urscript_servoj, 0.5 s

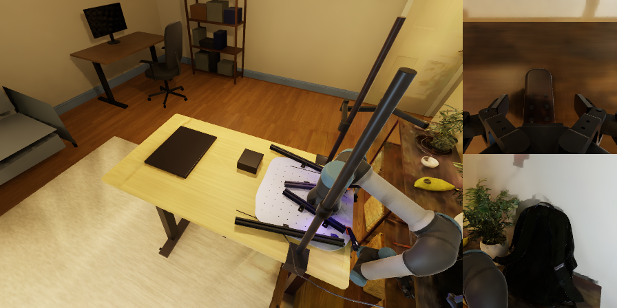R joints -201 14 91 -239 -78 -13, 576 -26 40, 70 -5 -71, -6 -100 0, 85. Camera -168 -718 1351, -29 66 -69, 92 40 0
servoj([-3.5139, 0.2474, 1.5964, -4.1658, -1.3575, -0.2244])
rq_move(0)

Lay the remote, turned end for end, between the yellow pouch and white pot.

servoj([-3.5144, 0.2653, 1.5575, -4.1334, -1.3480, -0.2453])
